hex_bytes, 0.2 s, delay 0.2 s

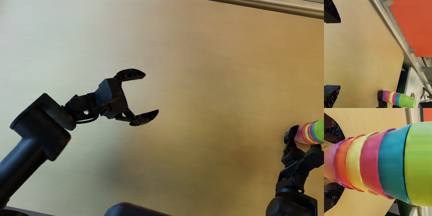R 515 1069 102, 50 50 71, 82 -1 -57, 71. L -25 849 201, 81 51 30, 34 1 -94, 105. Camera 1093, 0 98 18, 100 0 0

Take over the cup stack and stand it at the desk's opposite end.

7FE8007B680480980400A800800800800800800000
